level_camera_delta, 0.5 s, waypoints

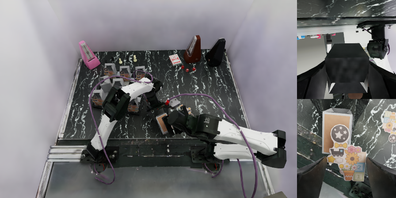R 99 771 282, -34 76 56, 86 0 51, 72. L 48 862 339, 37 66 -65, 91 -10 41, 62. Camera 956, -3 88 48, 100 3 0

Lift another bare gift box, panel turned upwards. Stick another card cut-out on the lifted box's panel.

R484490494504498511496 L498495490489496504496
